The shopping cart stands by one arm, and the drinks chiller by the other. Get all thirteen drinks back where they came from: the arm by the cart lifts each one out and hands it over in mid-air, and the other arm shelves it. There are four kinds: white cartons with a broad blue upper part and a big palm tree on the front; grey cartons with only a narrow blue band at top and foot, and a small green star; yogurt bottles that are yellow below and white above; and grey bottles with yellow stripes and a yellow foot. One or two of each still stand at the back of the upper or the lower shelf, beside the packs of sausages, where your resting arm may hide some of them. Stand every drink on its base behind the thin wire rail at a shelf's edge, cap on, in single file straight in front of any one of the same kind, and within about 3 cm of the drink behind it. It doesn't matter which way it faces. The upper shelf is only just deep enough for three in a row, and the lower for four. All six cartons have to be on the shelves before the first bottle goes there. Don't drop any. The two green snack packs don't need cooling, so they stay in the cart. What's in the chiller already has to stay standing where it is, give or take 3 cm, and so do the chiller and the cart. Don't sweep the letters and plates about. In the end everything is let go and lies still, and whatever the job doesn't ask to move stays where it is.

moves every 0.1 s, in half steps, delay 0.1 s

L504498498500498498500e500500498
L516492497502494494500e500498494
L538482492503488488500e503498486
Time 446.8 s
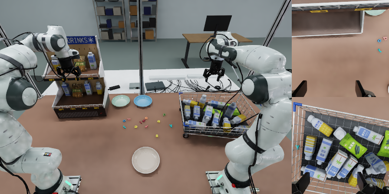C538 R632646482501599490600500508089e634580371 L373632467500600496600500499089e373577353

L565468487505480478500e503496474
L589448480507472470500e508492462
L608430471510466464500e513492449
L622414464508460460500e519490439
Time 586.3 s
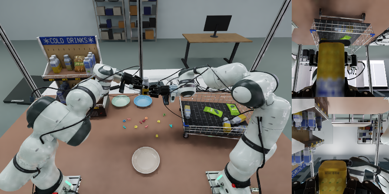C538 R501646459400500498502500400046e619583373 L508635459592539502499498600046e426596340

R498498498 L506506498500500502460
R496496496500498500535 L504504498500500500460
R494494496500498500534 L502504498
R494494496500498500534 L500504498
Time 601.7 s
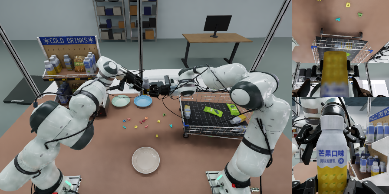C538 R501646458400500498498501600046e617582370 L507639457580560503497498600080e429599337

L513484513500500492460
L516484509500500492460
L514490507500502494460
L510494504500502498460
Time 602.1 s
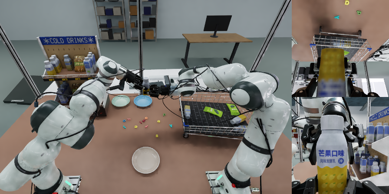C538 R501646458400500498498501600046e617582370 L508637459581558504497498600054e430599338

L506498500500502498460
L504498498500500498460
R496500496500498500534 L502498498500500498460
R496500496500498500534 L502498496
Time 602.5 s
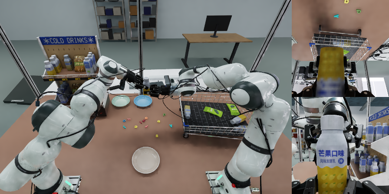C538 R501646459400500498498500600046e617582370 L508637459582558504497498600046e430600339

R496500496500498500534 L502498496
R498502496500498500528 L500498498
R522506499500500500514 L476498497
R544510502 L454496498
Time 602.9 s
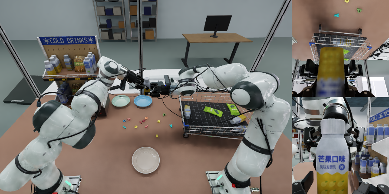C538 R500645458400500498498500600079e617582370 L509637459582557504497498600046e430600339

R592512503 L410498498498498502490
R638510499 L372502494498496502490
R676514497502500492500 L338522494496482510490
R697518490503500486500 L318544491493470516490
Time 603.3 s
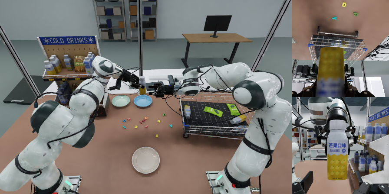C538 R511647460400501497497499600080e621581369 L498636462582557507493498600046e429599337

R699526482505500474500 L314572493489450519490
R695532476508500466500 L314594499487436523490
R690538473508500460500 L313610509487422527490
R685544475508500456500 L311616513489416529490
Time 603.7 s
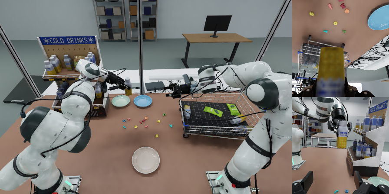C538 R541651460401516497496494600080e633578362 L472642465576561523469502595046e429599329

R683548479508500456490 L305614514493412526490
R683550481508500454490 L301610514495410522490
R683554483508500454490 L301606514499408516490
R683554483508500454500 L303602514503408510490
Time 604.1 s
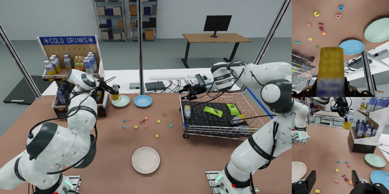C538 R570658458409540497492489599070e642577353 L445657470553569549431502573046e435608320

R681554485508498454500 L305604514508408506490
R681552485508498454500 L303604512510410504490
R681552485508496454500 L307600512514414503490
R681550487508496454500 L309594516516418503490
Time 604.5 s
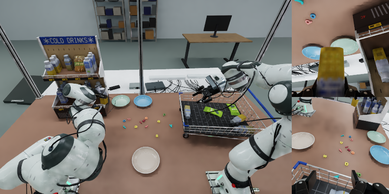C538 R599667456422562498486485598070e645577347 L419671475526566571406500534046e442621317

R683548491508494454500 L338576536514432503490
R683548493508492454500 L369560552512448505490
R685548493508490454500 L414536582506468504490
R685550493508490452500 L449518608504482506490
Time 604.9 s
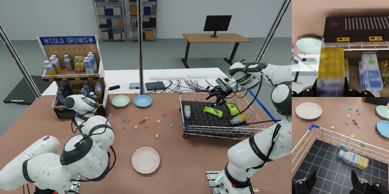C538 R627674454440580499479486597070e647577344 L397682480502560580400501501046e448631325

R686552495506488452500 L472506627502490506490
R686554495504488452500 L483502633500494504490
R688556495504486452500 L489506632
R692562498502486452500 L492510626
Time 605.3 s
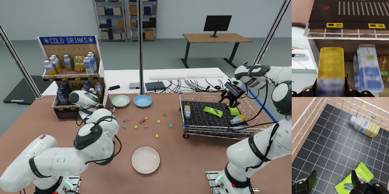C538 R655681453462592501471487595070e647577344 L392683499497559581400501496046e450636344

R694570498498486452500 L493534604498498506490
R694578496496486452500 L494552584498498506490
R672598497494486458500 L497554552498498508490
R650612496494488462500 L499544530500496508490
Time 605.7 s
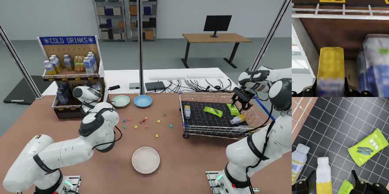C538 R683688452485599504463491593070e646577348 L391689515498559580400502496046e448639360

R606604495493490474500 L499520512502496508490
R570590494493492482500 L502502502504496506490
R540558492493494490500 L502490498504498506490
R524532493494496494500 L500486496
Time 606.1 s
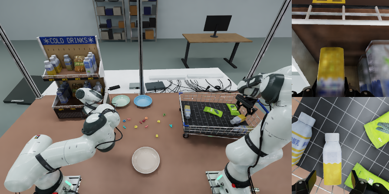C538 R697701453498600503459497591070e646578357 L390694518497560580400501496046e447644364

R518516493 L500484494
R516510493 L500484494
R514510493 L502486494
R514510493 L504490494
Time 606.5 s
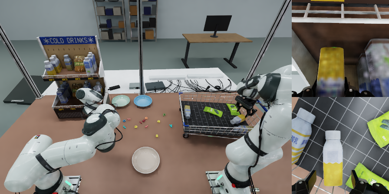C538 R698703453500600502459498591070e646578360 L390694518496559581400500495046e447644364

R514510493 L502494494
R512510495 L500498494
R508508496 L496502494
R506506500 L494502494
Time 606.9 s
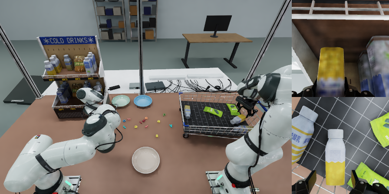C538 R699704452500600501458499591070e646578360 L391692518496558581400499495046e448644363

R504502502 L494504494
R502498504 L494504494
R502496504 L494504496
R500496504 L496502496
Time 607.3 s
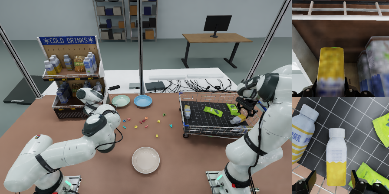C538 R700704451500600500458500591070e646578361 L391692518496558581400499495046e448644363

hold
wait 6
R498512500 L502510500
R498522500 L502520500498500498490
R498556502 L502534500496500498490
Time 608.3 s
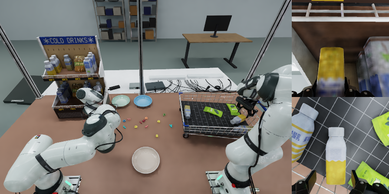C538 R700704452501600500458500591070e646579362 L390693517495559581400498495046e448644363

R500586504500502500500 L502546500494500498490
R498590504 L500540502
R498582504 L498528504
R496552504 L496514508
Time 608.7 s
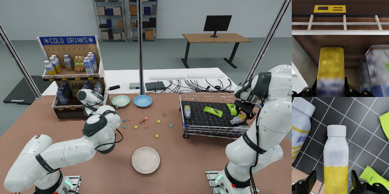C538 R701714451501600499458502591070e645580368 L391697516495561579400498495046e448645363

R494526506 L496512508
R494506506506502504500 L496512508
R494496508506502504500 L496512508
R494494508506502504460 L496512508500500500527
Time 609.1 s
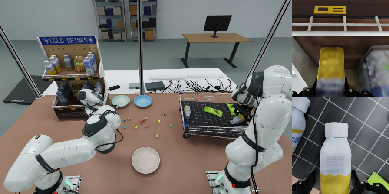C538 R701719451503600497458504590070e644582374 L391697516495561579400499495046e448645363

R494494506506504504460 L498512508500500500527
R494496504506502504460 L498512508500500500527e496494510
R496496502504502502460 L500510506500500500521e496494508
R496488500502500502460 L507488488500500500507
